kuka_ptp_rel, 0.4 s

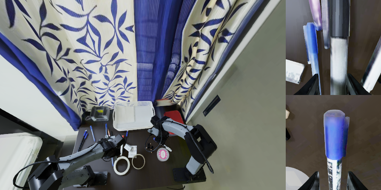R joints 34 102 59 -59 -6 -20, 196 -159 29, -21 -2 -98, 78 -60 -16, 34. L joints -49 75 35 -47 -8 -62, 144 182 32, 14 6 -99, 23 -97 -3, 33. Camera -47 -14 901, 63 -2 -78, -4 -100 0

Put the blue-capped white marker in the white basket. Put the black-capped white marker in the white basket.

R: PTP_REL {A1 0.00, A2 -0.40, A3 -0.29, A4 0.26, A5 0.10, A6 -0.17}
R: GRIP(0.0)
L: PTP_REL {A1 0.00, A2 -0.03, A3 0.02, A4 0.08, A5 0.03, A6 0.30}
L: GRIP(0.0)
